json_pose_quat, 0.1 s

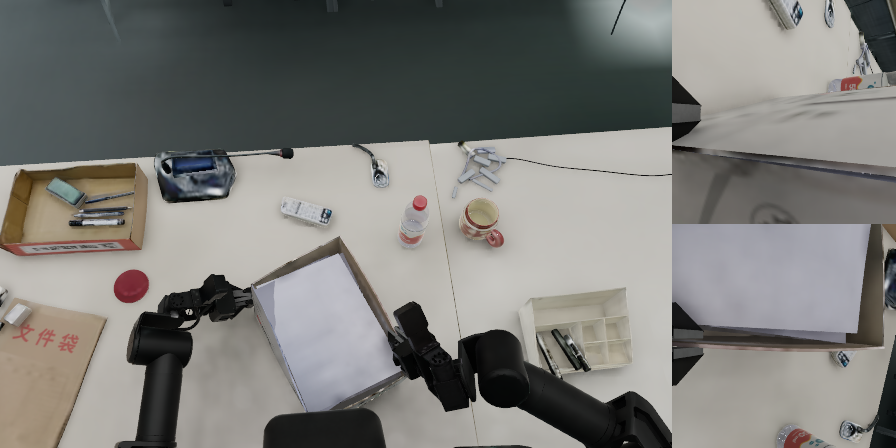R 295 -147 212, 53 31 -79, 47 -88 -3, 7. L 435 162 62, 23 -82 -53, -97 -26 -2, 0. Camera 77 -30 1325, 39 0 -92, -4 -100 -2
{"right": {"position": [0.295, -0.147, 0.212], "rotation": [0.090, -0.919, -0.224, -0.311], "gripper": 0.007}, "left": {"position": [0.435, 0.162, 0.062], "rotation": [0.288, 0.689, -0.538, 0.391], "gripper": 0.000}}

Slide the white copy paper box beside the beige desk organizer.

{"right": {"position": [0.300, -0.152, 0.210], "rotation": [0.081, -0.919, -0.221, -0.317], "gripper": 0.003}, "left": {"position": [0.427, 0.157, 0.059], "rotation": [0.303, 0.681, -0.547, 0.382]}}
